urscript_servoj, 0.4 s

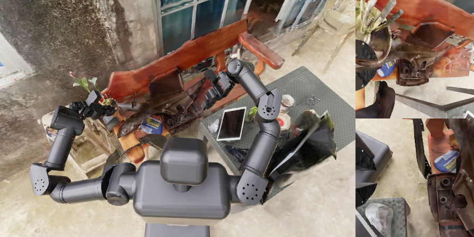R joints -110 -27 103 -57 -138 89 -15, 489 -131 220, -8 29 -95, 45 -84 -30, 19. L joints 16 72 31 -113 33 42 -61, 449 399 211, 46 -53 -71, -80 -60 -7, 9. Camera -151 22 1223, 49 0 -87, 3 -100 1
servoj([-1.9166, -0.4786, 1.7971, -1.0002, -2.4020, 1.5482, -0.2543]) # right
rq_move(204) # right
servoj([0.2801, 1.2493, 0.5463, -1.9672, 0.5803, 0.7384, -1.0623]) # left
rq_move(232) # left

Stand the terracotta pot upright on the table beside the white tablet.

rq_move(207) # right
servoj([-0.0676, 1.2484, 0.2131, -2.2361, 0.8313, 1.0434, -0.6836]) # left
rq_move(255) # left
